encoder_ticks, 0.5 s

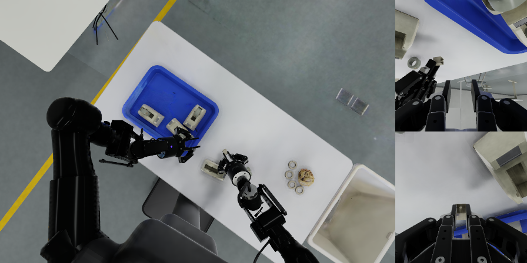R joints 44 -6 -1 66 64 -26 10, 319 1 65, 26 43 -87, -84 54 1, 17. L joints -64 34 46 -98 106 32 22, 289 144 144, 51 -57 -65, 74 67 0, 30. Camera 306 148 1003, 3 2 -100, 56 -83 0
2554,1985,2035,2804,2780,1757,2164,17,1318,2430,2566,933,3253,2414,2301,30

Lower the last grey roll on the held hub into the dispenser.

2559,1979,2040,2817,2782,1750,2172,10,1318,2430,2566,933,3253,2414,2301,29
